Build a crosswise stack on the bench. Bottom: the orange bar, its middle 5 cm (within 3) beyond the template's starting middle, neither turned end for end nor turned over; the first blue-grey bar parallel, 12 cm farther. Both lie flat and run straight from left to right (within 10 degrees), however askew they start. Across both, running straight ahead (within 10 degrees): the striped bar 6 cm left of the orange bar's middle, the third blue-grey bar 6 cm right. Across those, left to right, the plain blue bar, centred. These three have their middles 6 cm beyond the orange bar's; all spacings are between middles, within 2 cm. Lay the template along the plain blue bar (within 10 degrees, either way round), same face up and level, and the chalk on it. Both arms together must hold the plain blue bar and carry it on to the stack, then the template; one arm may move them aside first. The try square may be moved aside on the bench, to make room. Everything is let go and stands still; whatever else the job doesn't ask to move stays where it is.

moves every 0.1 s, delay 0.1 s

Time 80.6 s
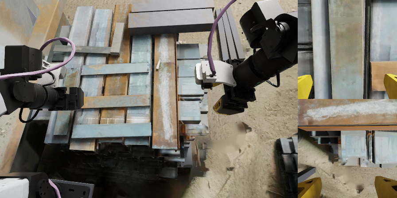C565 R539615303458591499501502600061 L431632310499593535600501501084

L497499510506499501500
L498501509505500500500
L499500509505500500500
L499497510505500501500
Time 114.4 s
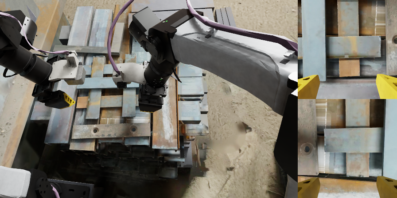C565 R493623306463593491497508600066 L444620310541591497502496400066

R496480467503502505500 L500489455500500500500
R495485467503501505500 L500495455
R494491466502501506500 L500501454
R495494471502502505500 L500504458
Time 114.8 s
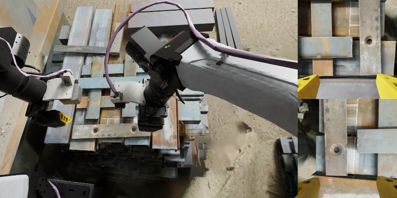C565 R493622293462592490496509600066 L444619297541591497502496400066

R495503482502502506500 L499513472
R493508495502502506500 L499519485
R493510501502502506500 L499522493
R493509504503501506500 L499520500
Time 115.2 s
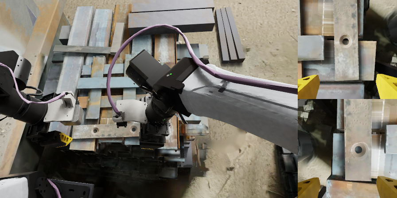C565 R493627285462592489497510599066 L445625286542591494502493400066

R493509505503501505500 L498516505503500501500
R494510504502500504500 L498513505503500501500
R495507504501500503500 L498508505503500501500
R496506504501500502500 L499506503503500501500
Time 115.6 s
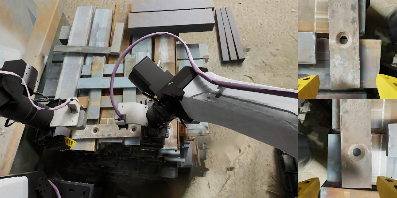C565 R493632285459591492497508600066 L445632286542591494502493400066

R498506504 L499505503
R499506503502501501500 L499505501
R500507503 L499505501
R501508504502501499500 L499505500
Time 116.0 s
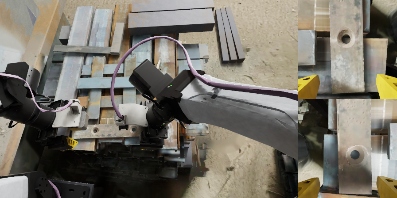C565 R492634286459591492497507600066 L445634287542591495502494400066

R500506505 L499504500
R499503505 L499502500
R499501503
R499500503 L499498500
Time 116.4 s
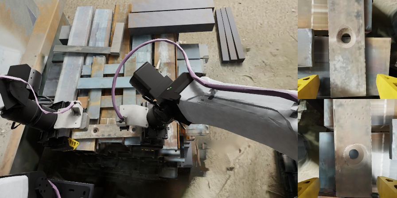C565 R493636286460591493498507600066 L445636287542591496502494400066

R500500502 L499498500
R500500502 L499498501
L499498500
L499498500
L499498500
L499498500
L499498500
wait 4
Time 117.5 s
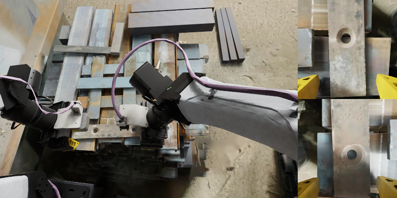C565 R492636287460591494498506600066 L445636287542591496502495400066

hold
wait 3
L499501499
L500502500
hold
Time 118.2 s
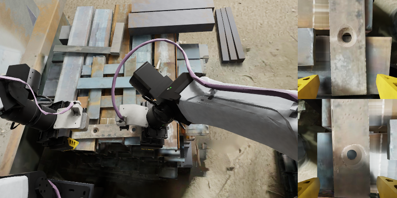C565 R492636287460591494498506600066 L444635287541591497502495400066

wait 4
R500499500500500500460 L500501500500500500460
R500499500500500500460 L500501500500500500460
R500499500500500500460 L500501499500500500460
R500499500500500500460 L500501500500500500461
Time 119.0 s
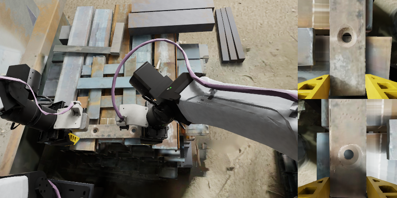C565 R492636287460591494498506600041 L444636287541591497502496400040

R500499500500500500460 L500501500500500500461
R500499500500500500460 L500501500500500500461
R500484497 L500485497
R500468494 L500470494
R500451498 L500452498
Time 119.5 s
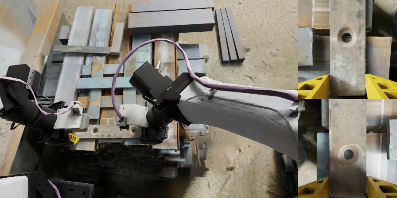C565 R492636287460591494498506600041 L444635287541591497503495400040

R500437505 L501439504
R502449519 L502453520
R503467529 L503471530
R502482531 L503487534498501497490
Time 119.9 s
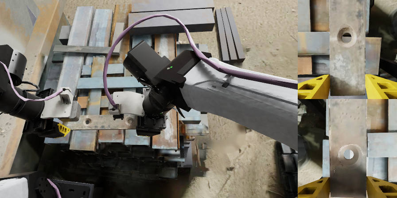C565 R491622291460592496498504600041 L443621291539592498503497400040

R501491537498499501490 L503494539498500498490
R501491541499498502490 L504495541
R501490542500497503490 L505494542500499498490
R501490543500497503490 L505494543
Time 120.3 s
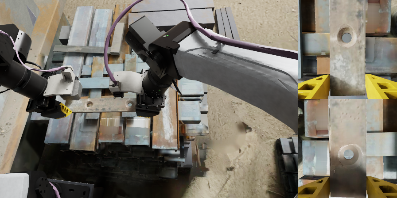C565 R491621303461592494499506600041 L443620303540592496502495400040

R501489543500498504490 L506494543499499498490
R501489540500497504490 L506494540
R501493539500497505490 L507498539499499498490
R501497536499497505490 L507501536498498498490
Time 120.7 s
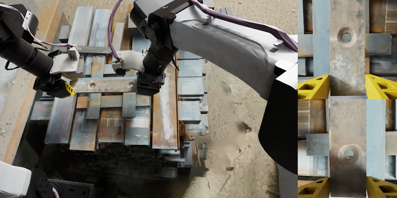C565 R492622319460592494498505600041 L443621319540592497503496400040

R500497525499497505490 L506501526498498498490
R498503514499497505490 L505507516
R496508504499498504490 L503511507
R495505502500498504490 L502509505
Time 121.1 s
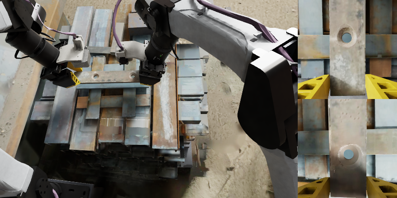C565 R492625326460591493498507600041 L444624326539592496503494400040

R495509500500499502490 L501512505500500498490
R494511499 L500513503501501497490
R494511498500500501490 L499513503
R497511499 L499512502
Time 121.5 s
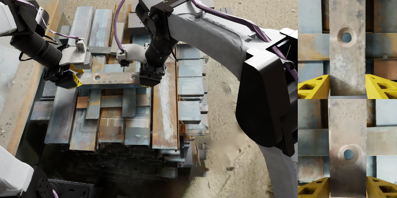C565 R492629326460591493498507600041 L444628326539592496503494400040

R498509498500500500490 L499509502500501498490
R499508498 L499507501
R500508498499500499490 L499506501
R501510497 L499507500499500499490
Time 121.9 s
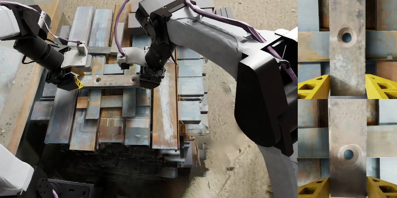C565 R492631326460591493498507600041 L443630326540592496502494400040

R502512497499500498490 L498508499
R502512497 L498508500
R502512497 L498507500
R502512497 L498507500
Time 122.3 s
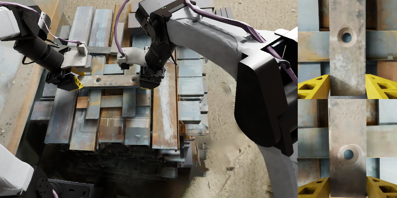C565 R492631326460591493498507600041 L443630326540591496502494400040

R502512497 L498507499
R501512497 L498507499
R502512497 L498507499
R502512497 L498507500
R502512497 L498507499
R502512497 L498506500
R502512497 L499506499
R502512497 L499506499
R502512497 L499506499
R502512497 L498506499
R502512497 L498506499
R502512497 L498506499
R502512497 L499505499
R502512497 L499505499
R502512497 L499505499
R502512497 L499505499
R501499499499500499514 L499498500499500501515
R500487500500500500513 L500492500500500500515
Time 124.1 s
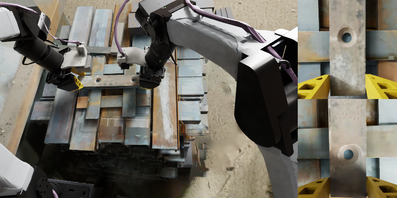C565 R492631326460591493499507600041 L443630326541591496502494400040

R501469500500501500513 L500478500500498500514
R501452500500502500500 L501462501501497499500
R513450496501505501540 L507457503502492499500
R526456489500508500540 L513456506504487499500
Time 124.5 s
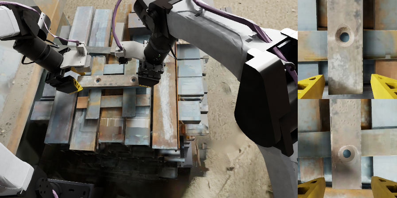C565 R491624327460591495500506600062 L443629326541591494503492400054

R536463482499509499523 L518460504504484499500
R542464484501510500500 L524467505504483499500
R543466486504510501500 L527475506504483498500
R543470486504509502500 L528481508504482498500
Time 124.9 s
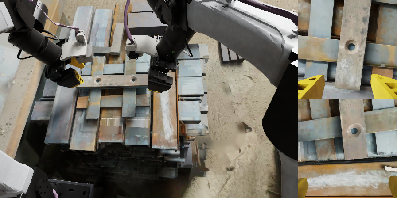C565 R504616321462592496510509599093 L448622327540592502518494402054

R528475492505506502500 L520482509504485498500
R527476494505506502500 L519482511506485498500
R530478492505507502500 L520481512507484499500
R538478486504508502500 L524481512507483499500
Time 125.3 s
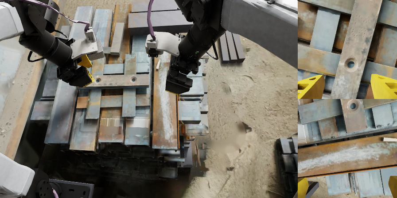C565 R514613318461592500518508598093 L454622328539592506531493405054

R530477491505506502500 L521480512507487499500
R529475493506506502500 L520480513507485499481
R530477491505506502500 L520480513507484499481
R537480484504507501500 L523480513508482499489
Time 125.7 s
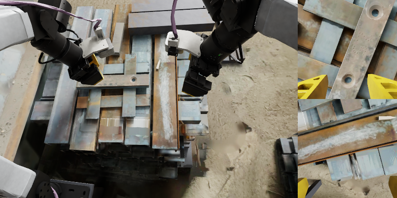C565 R524609316461592505526506596093 L459622329537592510541494409041

R530481488504505501500 L519479512508486498500
R530480487504505501500 L519478514509485498500
R532481486504504500500 L520478515509483498500
R538481481503505500500 L524478515509482498500
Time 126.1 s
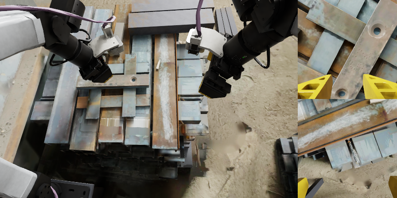C565 R534606314461592510535505594093 L465623330534593516552495415035

R529483485503503500500 L520478513509486498500
R528482484503503500500 L522477515509484498500
R529484482502503500500 L524477516509481498500
R527486481501503500500 L523477516509482498500
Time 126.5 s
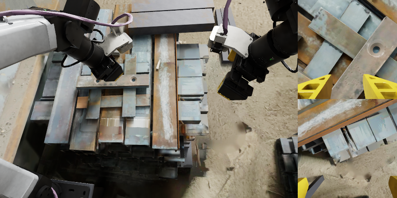C565 R546602311463592515542503590093 L472623331529593523564498423035

R519488485 L530477517509480498500
R505490489502498501500 L532477521510476498500
R498494490501496501500 L538476524511472498500
R498494491501496501500 L542477525511470498500
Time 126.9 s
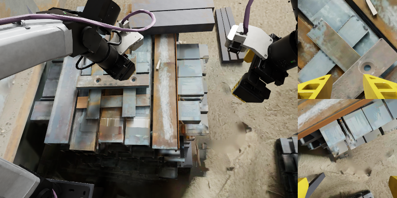C565 R551600309464592516546502589093 L479622332523593529574502433035

R498493492502497501500 L541478524511468498500
R498493492502497501500 L539478524511467498500
R498493493502497501500 L536480521511467498500
R498492493502497501500 L531482517510469499500
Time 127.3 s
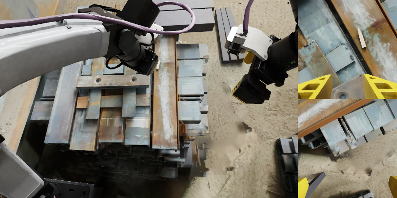C565 R551601309464592516546503589093 L493621336514591538588507453035

R498492494502497501500 L522484513509474499500
R498492494502498501500 L511490512507482499500
R498492494502498501500 L504493512506488499500
R498492494502498501500 L503495512505493498500
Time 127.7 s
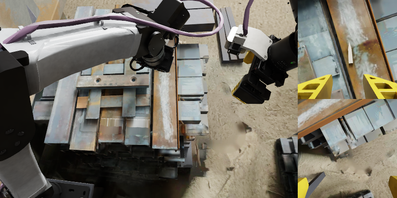C565 R551601309464592516546503589093 L501622337504590543595509471035

R498492494502498501500 L504492512505495498500
R498492494502498501500 L505490512506497497500
R498493494502498501500 L505489513506498496500
R498495495 L505491513506499496500
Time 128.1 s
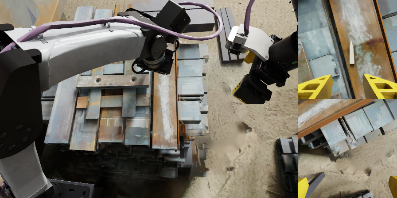C565 R552600308464592517545502589093 L501625337502591542596510474035

R498499497 L503494512505499497500
R498501498 L503498509504500497500
R498501498 L503498507503500498500
R498501498 L504495506503501498500
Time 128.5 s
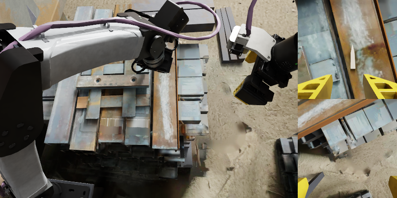C565 R552599307464592517545501589093 L500627339502590543596510475035

R498500499 L506491507504501497500
R498500499 L506489507504501497500
R498500499 L505489506504500497500
R498500499 L505489506504500497500
